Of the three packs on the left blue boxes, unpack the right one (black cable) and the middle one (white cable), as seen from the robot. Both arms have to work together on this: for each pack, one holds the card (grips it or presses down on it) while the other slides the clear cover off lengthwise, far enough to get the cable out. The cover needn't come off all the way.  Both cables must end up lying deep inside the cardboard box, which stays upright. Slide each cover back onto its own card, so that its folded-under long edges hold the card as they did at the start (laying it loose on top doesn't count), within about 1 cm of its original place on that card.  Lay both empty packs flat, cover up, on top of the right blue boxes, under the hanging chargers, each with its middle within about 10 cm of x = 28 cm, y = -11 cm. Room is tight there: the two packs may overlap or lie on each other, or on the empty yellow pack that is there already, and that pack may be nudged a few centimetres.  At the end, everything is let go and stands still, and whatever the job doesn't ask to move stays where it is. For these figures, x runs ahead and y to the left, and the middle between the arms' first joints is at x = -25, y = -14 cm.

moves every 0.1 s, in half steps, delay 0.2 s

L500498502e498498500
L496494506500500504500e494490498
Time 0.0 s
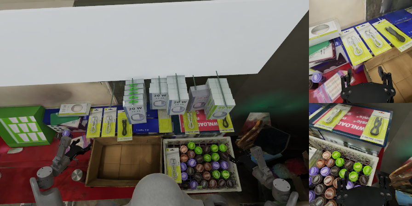C561 R604745301466558574590498543071e596740185 L391743314528557577594501466071e393743198

L495490512503500508500e486478497
L493486519505500510500e479468494
L494480523505500512500e474458496
L496476530505502514500e468448501
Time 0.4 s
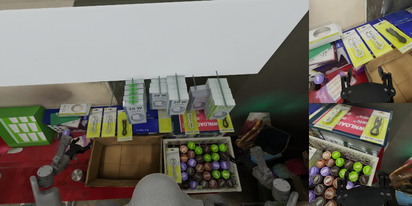C561 R604745301466558574590498543071e596740185 L391742316527557578594503466071e392741198

L501472538505502514500e464440505
L508472546507500511500e463436509
L516472551507500509500e463432515
L524476554506500505500e464428523
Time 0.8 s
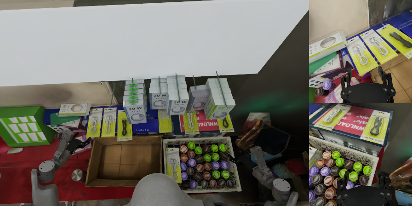C561 R604745301466558574590498543071e596740185 L390736322523555581593512466071e386732198

L531480560506498504500e467428533
L535490561504496502500e469430541
L543498561502494498500e474432550
L545508559498492494500e476436556
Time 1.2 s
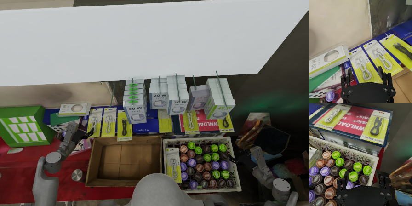C561 R604745301466558574590498543071e596740185 L396730335519550585593517469071e378716203

L549520554496492494500e483444562
L548530548493490493500e487452563
L547540540489488491500e491460565
L543548533487488491500e495468565
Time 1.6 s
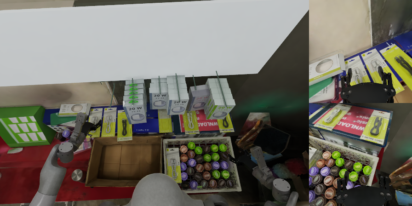C561 R604745301466558574590498543071e596740185 L403730346516549586596513474071e374705213

L540554525487488493500e499476560
L536554517487486493500e503482556
L533554509486488495500e504486550
L526546504488492497500e503492540
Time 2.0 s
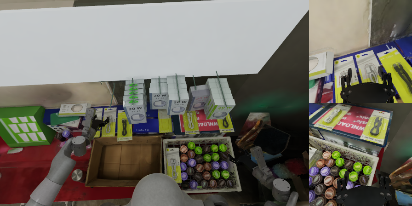C561 R604745301466558574590498543071e596740185 L412740353511555583599504485071e373698226

L520532502492494497500e504494530
L510520501494496498500e501498518
L504510500e501500508
hold
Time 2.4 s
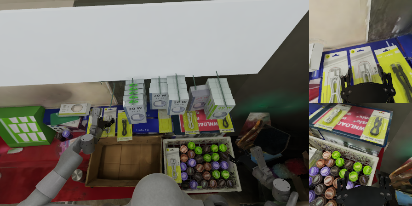C561 R604745301466558574590498543071e596740185 L417748354507561579600500491071e374696233

hold
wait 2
L500504500500496500495
L500508500500492500500
L504510500500492500500
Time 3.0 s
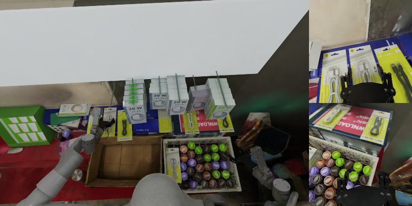C561 R604745301466558574590498543071e596740185 L417749354506562578600500492070e374696234

L506510500500494500500
L506512498500494500500
L504512498
L504514498498496500500e503486510
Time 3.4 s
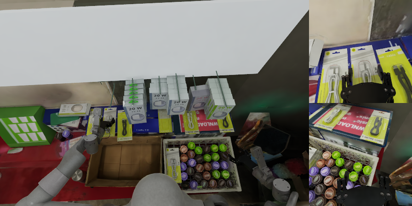C561 R604745301466558574590498543071e596740185 L417750354502561579600500498067e374696236

L502512498498494500500e503484512
L502506500500494500500
L502506500
L502506500
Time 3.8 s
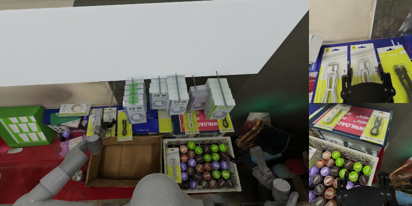C561 R604745301466558574590498543071e596740185 L417752354499562579600500501067e375695238

L502508500500498500500
L500510500
L502514498
L502512498
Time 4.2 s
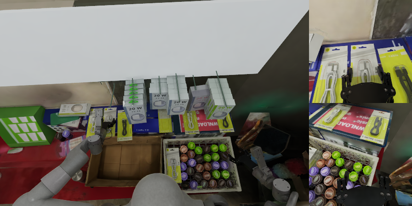C561 R604745301466558574590498543071e596740185 L418753354497561579600500504067e375694239

L502512498500498500500
L500512498
L502512498e503490508
L502512500e503488510
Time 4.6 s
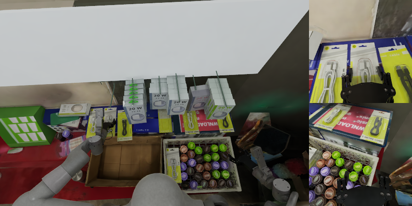C561 R604745301466558574590498543071e596740185 L417755354497561579600500505067e375694240

L502510500498498500500
L500500500500500500500
L500500500
hold
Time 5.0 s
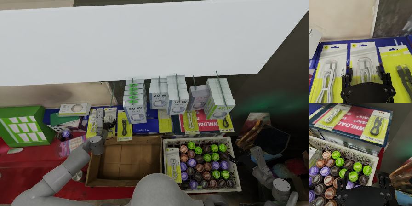C561 R604745301466558574590498543071e596740185 L418756355496561579600500506067e375693241

hold
hold
L500502500500498500474
L500502500500498500474
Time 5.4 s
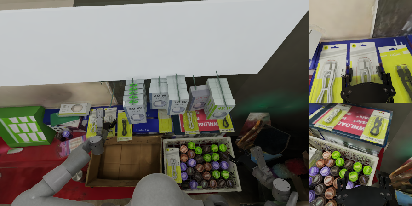C561 R604745301466558574590498543071e596740185 L418756355496561579600500505067e375693241

L502502498500500500482
L500502498498500500495
L500502498498500500495
L500502498500500500495
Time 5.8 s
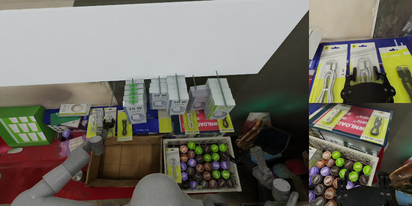C561 R604745301466558574590498543071e596740185 L418756355495560579600500506045e376693241

L500488498500500500505
L500472498
L513458483502514500500
L524446470508528499500
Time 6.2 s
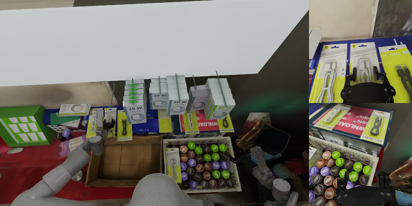C561 R604745301466558574590498543071e596740185 L418755354496562578600500505045e375693239

L525446460508534497500
L527446460508534497500
L525444460508532497500
L525446460508532497500
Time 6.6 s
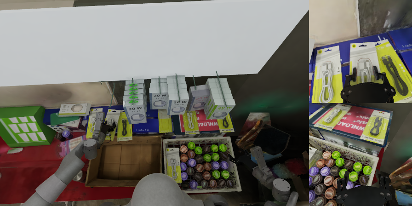C561 R604745301466558574590498543071e596740185 L423748346513561578599500484045e373697228

L525446460508532497500
L525446460508534499500
L512462479508518499500
L498480498
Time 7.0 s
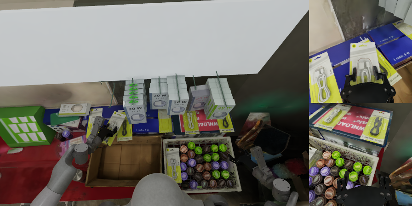C561 R604745301466558574590498543071e596740185 L430740337534558574591499459045e373703217

L496490504
L496492504
L496492504
L496492504
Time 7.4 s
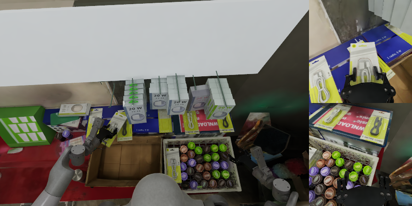C561 R604745301466558574590498543071e596740185 L431737335537557574589499455045e374704214

L498492504
L498496502
hold
hold
hold
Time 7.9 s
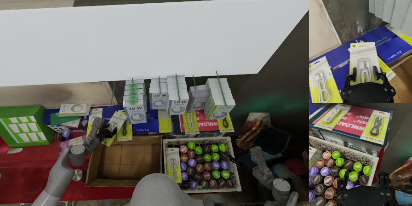C561 R604745301466558574590498543071e596740185 L431736335537556574590500456045e374704215

hold
L504498500500502500500e500498502
L520498500502508498500e498496506
L540500499504518494500e499492512
L560502493505526492500e497490516
L571504488505532492500e498488520
L582506477505540490500e498486526
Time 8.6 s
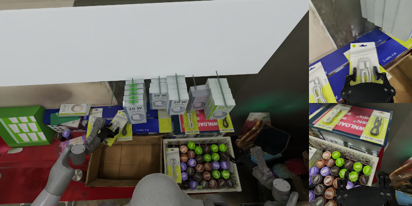C561 R604745301466558574590498543071e596740185 L436734336545552572585499448045e374703216

L587508463507546489500e498484528
L588514447505552494500e498484528
L585522429504556496500e499482532
L575524416506558496500e501480532
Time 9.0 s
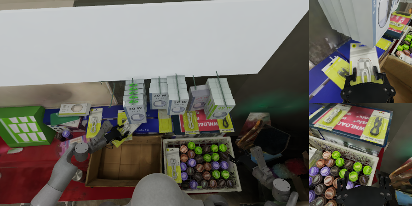C561 R604745301466558574590498543071e596740185 L453734330569544558565497424045e373701220

L560532403504560498500e500480530
L544534396502560502500e503480532
L528538395500558504500e502482530
L514540399500554504500e502484528
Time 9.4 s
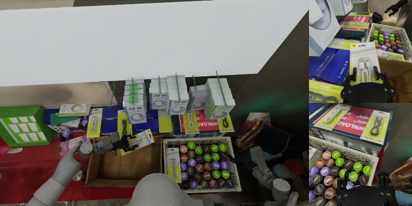C561 R604745301466558574590498543071e596740185 L467738314587540530533499405045e373697226

L500540406498548504500e504488524
L491536418496540506500e504490520
L489528441496530504500e503492514
L493516464498518502500e501494510
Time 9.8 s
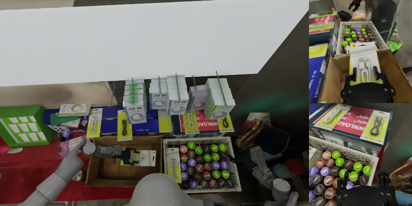C561 R604745301466558574590498543071e596740185 L470745293591542494493501400045e374694231

L497508486498506502500e500496504
L500504494
L502502496
L502502496
